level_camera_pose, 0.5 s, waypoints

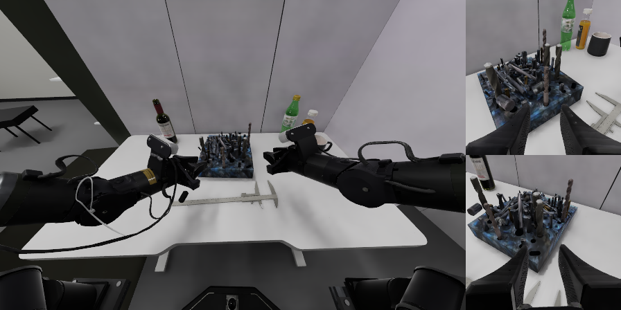R 119 270 294, -45 44 78, 87 0 50, 32. L -102 282 267, 56 37 74, 80 0 -60, 31. Camera 456, 0 68 73, 100 0 0
R530567323455544578587500550032 L474571317556537574580500440031

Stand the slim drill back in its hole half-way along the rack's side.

L471567312555542572579501439032
